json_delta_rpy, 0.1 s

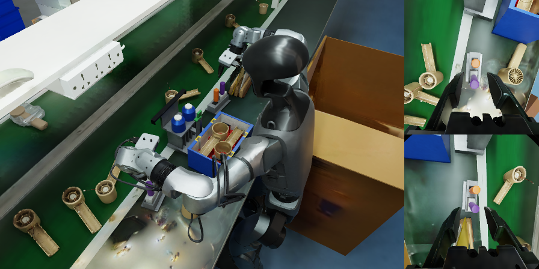R 283 -267 142, 15 35 -92, 99 -5 14, 43. L 277 237 132, 8 -42 -91, -98 -21 1, 43. Camera -78 568 801, 33 -59 -74, -87 -48 0

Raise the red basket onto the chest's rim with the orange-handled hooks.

{"right": {"position": {"x": 1.8, "y": 1.8, "z": -2.3}, "rotation": {"roll": 0.5, "pitch": 0.5, "yaw": -0.3}}}
